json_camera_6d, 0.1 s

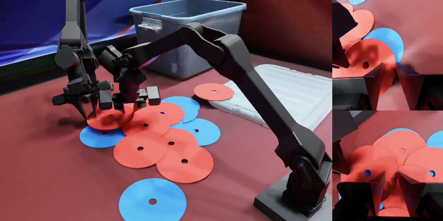R -121 -1 922, -13 53 84, 97 -9 21, 26. L -246 15 911, 30 95 3, -95 30 -8, 26. Camera 499, 0 -87 -49
{"right": {"position": [-0.121, -0.001, 0.922], "rotation": [-0.187, -0.846, 0.499, 0.973, -0.090, 0.211], "gripper": 0.026}, "left": {"position": [-0.246, 0.015, 0.911], "rotation": [0.081, 0.004, -0.997, -0.950, 0.304, -0.076], "gripper": 0.026}}

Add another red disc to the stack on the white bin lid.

{"right": {"position": [-0.126, -0.004, 0.917], "rotation": [-0.189, -0.847, 0.497, 0.967, -0.073, 0.243], "gripper": 0.026}, "left": {"position": [-0.243, 0.011, 0.909], "rotation": [0.083, 0.004, -0.997, -0.939, 0.335, -0.077], "gripper": 0.026}}
